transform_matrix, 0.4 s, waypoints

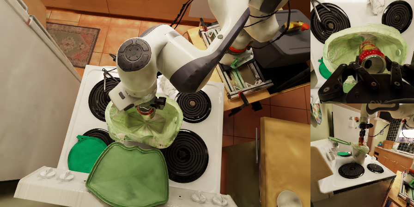R 592 269 283, -3 1 -100, -87 49 3, 66. Camera 624 474 961, -9 -29 -95, -95 31 0
matrix: -0.491 -0.871 -0.027 0.592 -0.871 0.491 0.010 0.269 0.004 0.029 -1.000 0.283; gripper: 0.066

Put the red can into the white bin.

matrix: -0.492 -0.871 0.001 0.598 -0.871 0.492 0.002 0.264 -0.002 0.000 -1.000 0.169
